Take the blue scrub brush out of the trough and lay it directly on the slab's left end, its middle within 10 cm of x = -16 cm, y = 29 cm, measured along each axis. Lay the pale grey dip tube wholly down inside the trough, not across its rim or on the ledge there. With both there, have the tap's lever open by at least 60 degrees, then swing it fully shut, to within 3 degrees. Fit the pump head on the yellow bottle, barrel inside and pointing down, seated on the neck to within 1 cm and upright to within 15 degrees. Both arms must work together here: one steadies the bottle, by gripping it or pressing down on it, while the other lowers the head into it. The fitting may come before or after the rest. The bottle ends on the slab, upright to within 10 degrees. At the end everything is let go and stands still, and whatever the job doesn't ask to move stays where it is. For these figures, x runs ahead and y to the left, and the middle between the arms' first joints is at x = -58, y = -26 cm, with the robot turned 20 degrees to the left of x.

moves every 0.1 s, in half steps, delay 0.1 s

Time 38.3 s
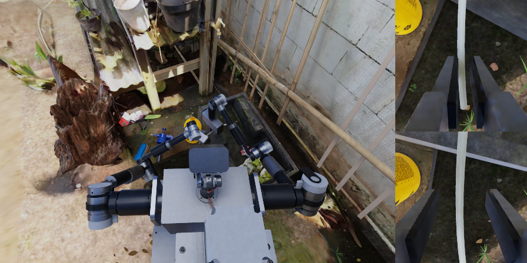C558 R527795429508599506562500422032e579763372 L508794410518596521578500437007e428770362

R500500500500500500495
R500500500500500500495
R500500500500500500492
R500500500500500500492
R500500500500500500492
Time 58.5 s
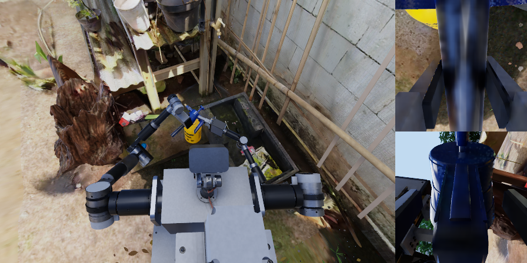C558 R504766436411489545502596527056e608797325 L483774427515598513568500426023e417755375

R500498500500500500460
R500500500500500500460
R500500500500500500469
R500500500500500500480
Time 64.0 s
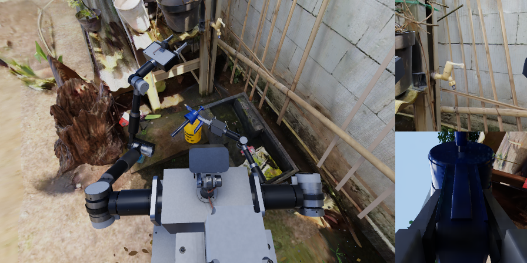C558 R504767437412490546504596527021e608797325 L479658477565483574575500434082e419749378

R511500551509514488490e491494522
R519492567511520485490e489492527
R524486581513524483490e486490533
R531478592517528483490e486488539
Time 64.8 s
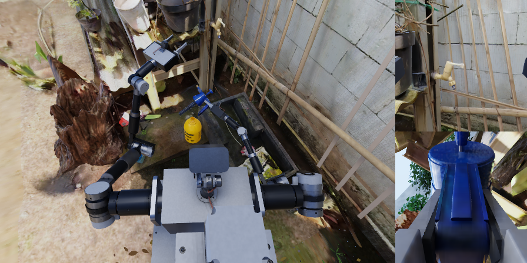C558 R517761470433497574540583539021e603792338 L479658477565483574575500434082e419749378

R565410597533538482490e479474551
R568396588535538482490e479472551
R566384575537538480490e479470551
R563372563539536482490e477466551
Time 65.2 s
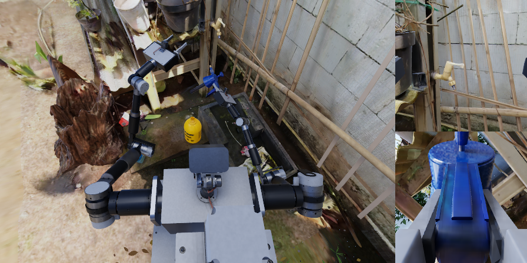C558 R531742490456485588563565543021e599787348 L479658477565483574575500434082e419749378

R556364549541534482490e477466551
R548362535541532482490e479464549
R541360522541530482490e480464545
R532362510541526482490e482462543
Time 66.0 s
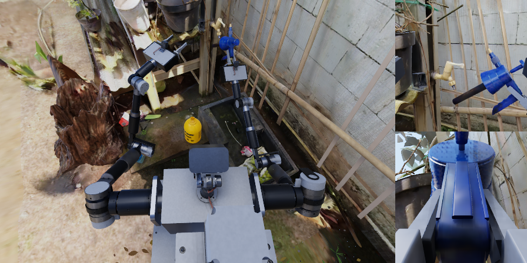C558 R547687499483441579592520535021e591773366 L479658477565483574575500434082e419749378

R493416480527512485490e487472523
R491430482523510487490e489476519
R493444484519508489490e491480516
R493464488512506493490e493486512
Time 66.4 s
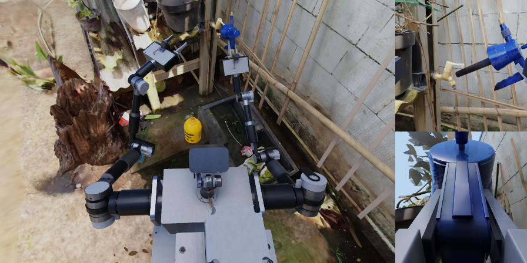C558 R546671495482429568596504529021e588767371 L479658477565483574575500434082e419749378

R496480492506502496490e498492506
R498492498e500496502
hold
hold
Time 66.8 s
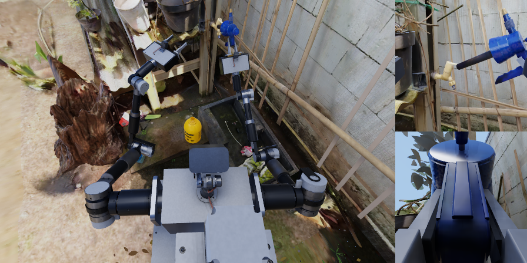C558 R545667494481426565596500528021e588766372 L479658477565483574575500434082e419749378

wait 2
R502498508498502500490
R501498516496500498490
R501496522492500498490
R503494526492500498490
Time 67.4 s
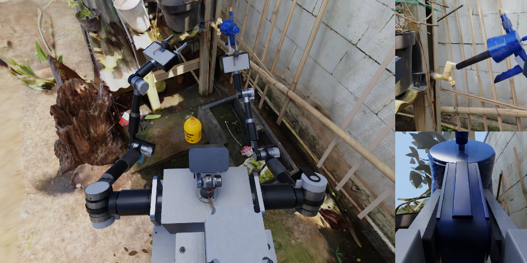C558 R546666496481428567596500527021e588765373 L479658477565483574575500434082e419749378

R507494522494500498490
R511496523494500498490
R517498517
R523500511
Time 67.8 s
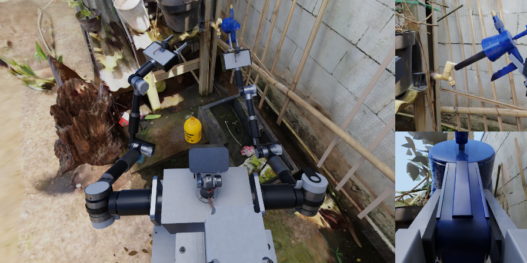C558 R547666501480432570596500527021e591762376 L479658477565483574575500434082e419749378

R525502511
R525502511
R523502515
R523500517
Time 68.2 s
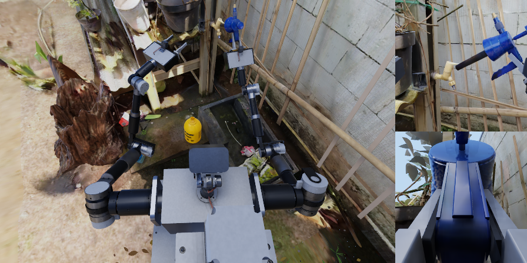C558 R552666503480432570596502529021e596761378 L479658477565483574575500434082e419749378

R521498517
R519498519
R517496523
R515494523
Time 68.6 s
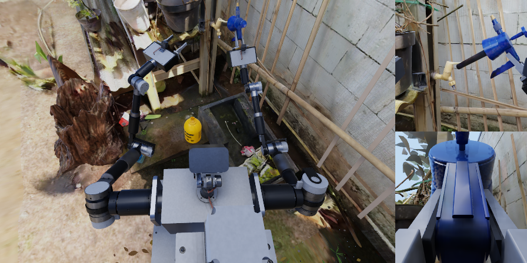C558 R556666507480432571596502529021e598759380 L479658477565483574575500434082e419749378

R509496512
R505496512
R505496518
R503496512
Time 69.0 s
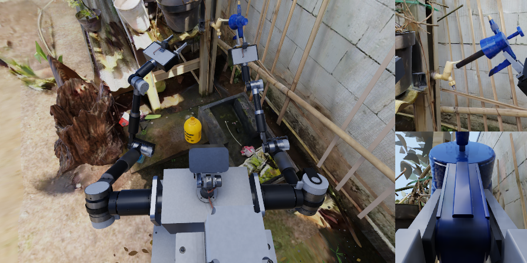C558 R557666511480432571596501529021e600757382 L479658477565483574575500434082e419749378

R502494502
R500494498
R505482490
R507472482
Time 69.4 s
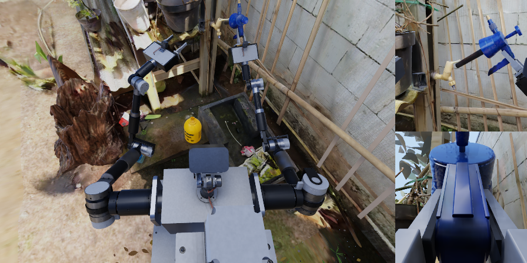C558 R558665512480432571596501528021e600756383 L479658477565483574575500434082e419749378

R509462484
R509456488
R504472494
R500490498
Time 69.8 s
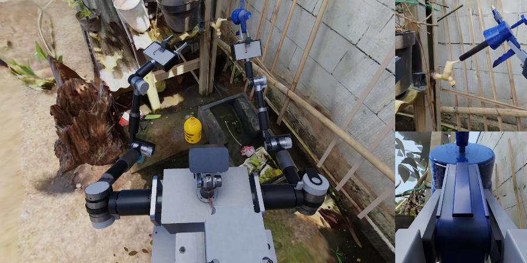C558 R560657509480432570596500527021e602754384 L479658477565483574575500434082e419749378

hold
hold
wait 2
R500500508
R499502518502500500490
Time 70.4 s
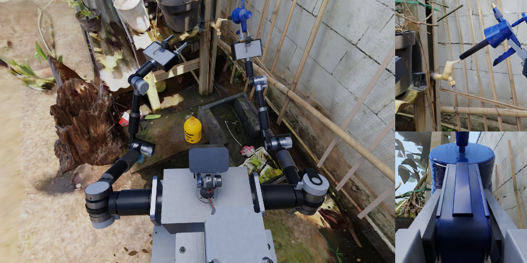C558 R560657509480432570596500527021e602754384 L479658477565483574575500434082e419749378

R499502524
R499500528502500502490
R501498528504500502490
R499500528
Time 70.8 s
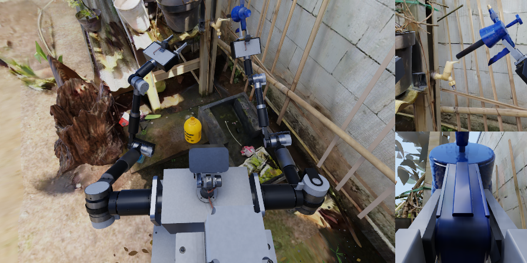C558 R560657514480430569596501528021e600750386 L479658477565483574575500434082e419749378

R497504526502500500490
R495508524
R495514524
R493516522
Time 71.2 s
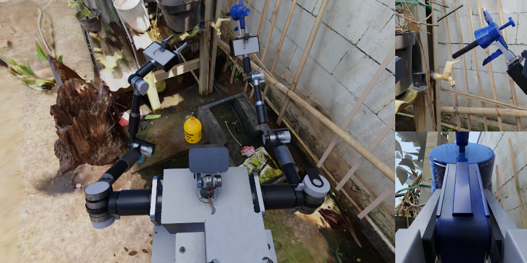C558 R559659519481429568596501528021e598745388 L479658477565483574575500434082e419749378

R493516520e478482505
R493516520e476480505
R497512510
R500510500
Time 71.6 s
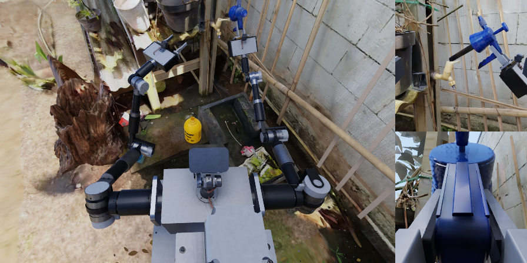C558 R557662523480430568596499527021e595743389 L479658477565483574575500434082e419749378

R505508486496500500490
R507508478
R505504472498500498490
R505506472496500498490
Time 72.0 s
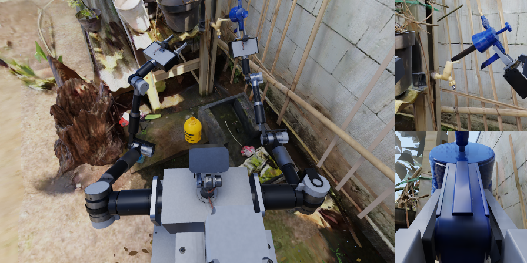C558 R558662520480430569596500527021e596746387 L479658477565483574575500434082e419749378

R501508472
R499510474496502498490
R495512476
R493512474
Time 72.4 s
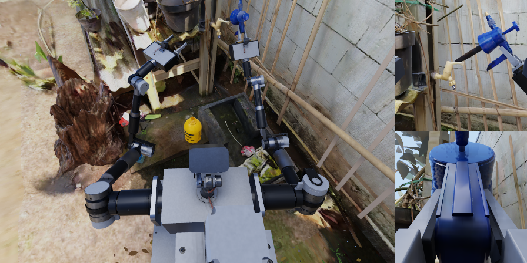C558 R559662514480432570596499527021e598753384 L479658477565483574575500434082e419749378

R489510475
R485510479
R479506481
R479504481
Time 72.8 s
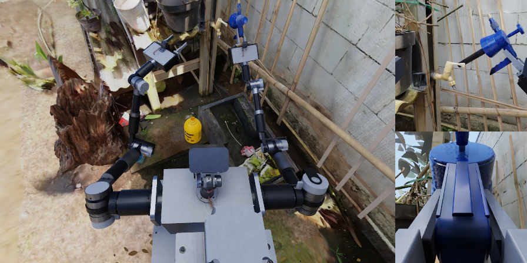C558 R557665510480433571597499526021e597757381 L479658477565483574575500434082e419749378

R481502483
R483502485
R496494494
R508486500
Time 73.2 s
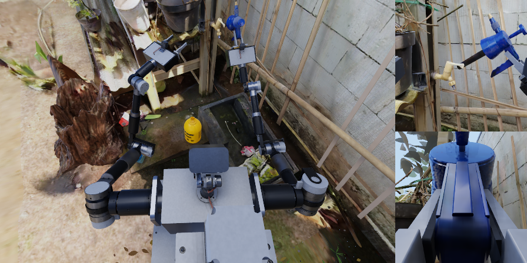C558 R554665507480433572597498525021e595759380 L479658477565483574575500434082e419749378

R522470495502496504490
R533456490506498502490
R533456478510500503490
R526464467512502503490
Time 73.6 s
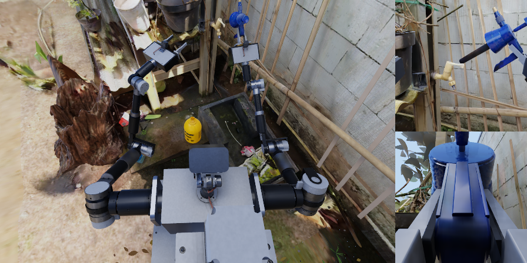C558 R558659505480431569596500527021e599758381 L479658477565483574575500434082e419749378

R513482481508500502490
R504496496
hold
hold
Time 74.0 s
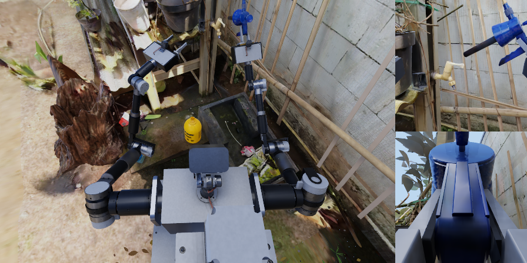C558 R560656502481428566596500528021e600759381 L479658477565483574575500434082e419749377

hold
L500514504e496506496
L497554510498500502500e491530484
L495610516494500506500e486558465
L493662516492500508500e479584443
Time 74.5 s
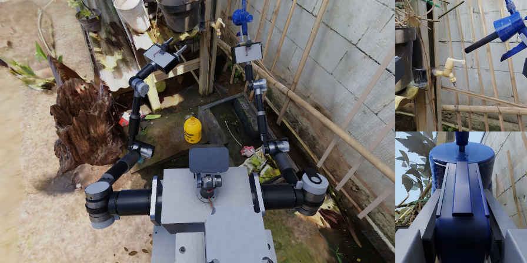C558 R560656502481428566596500528021e600759381 L479666478565484574575500434082e417754374

L491706510489500509500e472604420
L492740496487500511500e469614398
L493760476487500511500e468614378
L494768452485500511500e467608362
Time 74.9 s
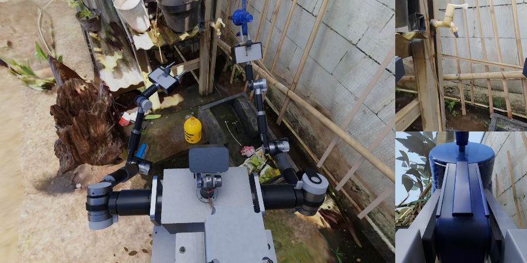C558 R560656502481428566596500528021e600759381 L477709478565493575576502434082e412774357

L496768430483500511500e466596352
L499752412486502509500e468578350
L499730402486502509500e469560354
L499698398486502509500e475544367
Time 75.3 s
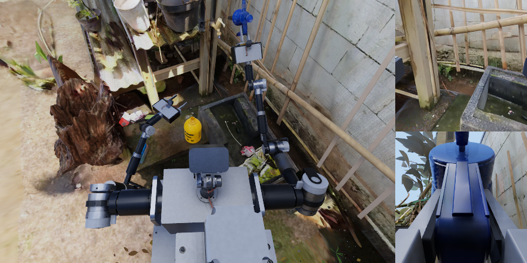C558 R560656502481428566596500528021e600759381 L476761463566505575575501434082e405792328

L501658406488502507500e480528387
L500616424490502503500e484516413
L500568452494500502500e489508447
L499526482e495502480
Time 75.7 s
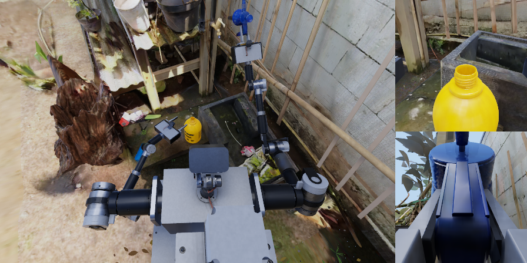C558 R560656502481428566596500528021e600759381 L476790446566513574574500433082e402798307

L500506496
hold
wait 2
R500506502496502500490e500502498
R499520510490502499490e500506496
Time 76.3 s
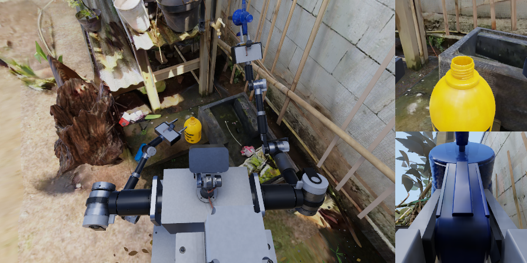C558 R560656502481428567596501527021e600759380 L476792445566514574575499433082e401798305

R497538518484502501490e500512492
R495560524476504501490e501518488
R483584527468502498490e501522482
R471604525462498496490e501526480
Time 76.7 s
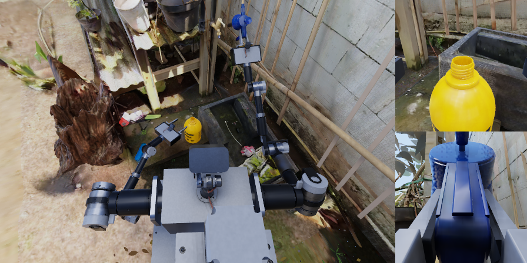C558 R560665506483439577597505525021e600761379 L476792445566514574575499433082e401798305

R453622516458492492490e501530476
R434638505455486488490e501532474
R415650486453480484490e499532472
R398652461455472478490e500532470
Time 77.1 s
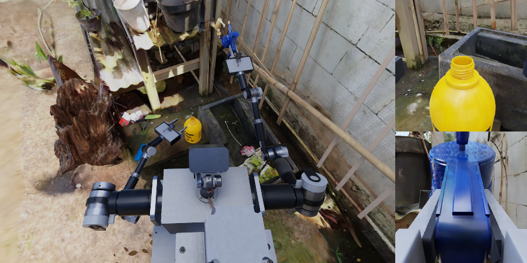C558 R548693509473469591595506530021e600767374 L476792445566514574575499433082e401798305

R385648436457464476490e500532468
R380640414463458476490e500530468
R381628394469454476490e502530468
R392612378473454477490e502526470
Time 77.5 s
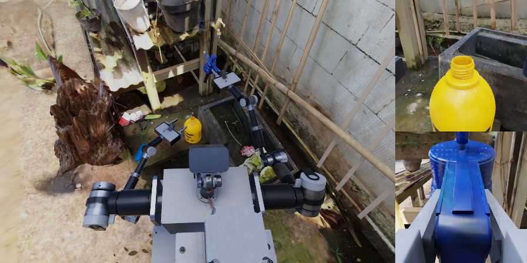C558 R524725494445504584584502555021e600774367 L476792445566514574575499433082e401798305

R404590373481454481490e501524472
R418570378487456485490e499520476
R439556395491462488490e499516480
R458536420494472492490e499510486
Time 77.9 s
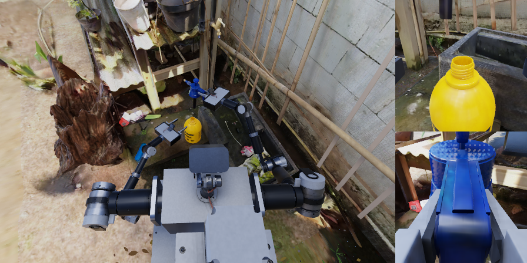C558 R504743467423523559561501579021e600778362 L476792445566514574575499433082e401798305

R478518453496484496490e500506492
R493508482e500502498
hold
hold
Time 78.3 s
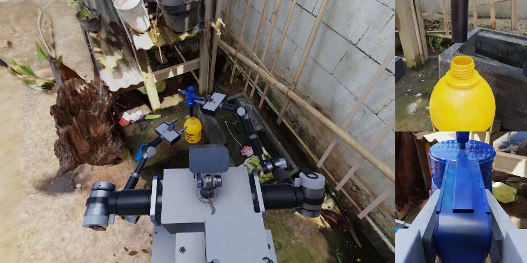C558 R500747459418527550553501585021e600780360 L476792445566514574575499433082e401798305

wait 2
L508514508498500502500e503498510
L526548531494500504500e514496533
L545580554490500507500e529494558
L557592563489500509500e536490570
